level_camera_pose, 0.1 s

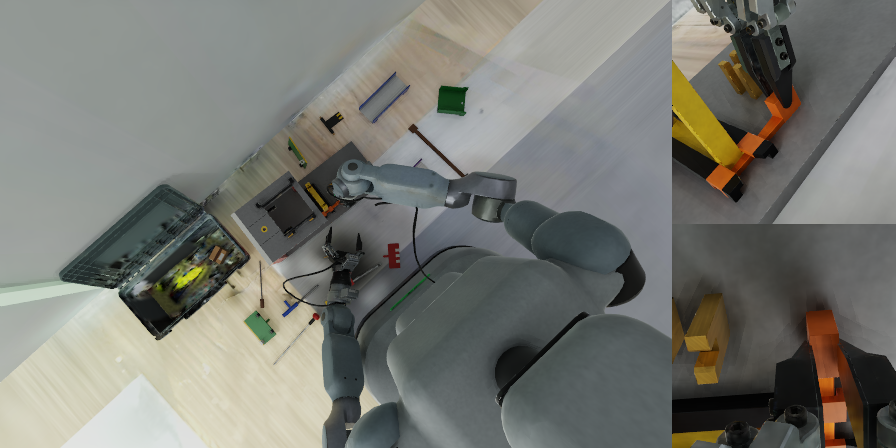R 14 1251 155, -13 99 -11, 62 0 -79, 11. L 33 1193 51, 8 28 96, 91 38 -19, 101. Camera 1283, 0 100 6, 100 0 0
R504813289487599489562500421011 L508798263508528596591538481101

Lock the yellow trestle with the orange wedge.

R502813287487599489562500421000
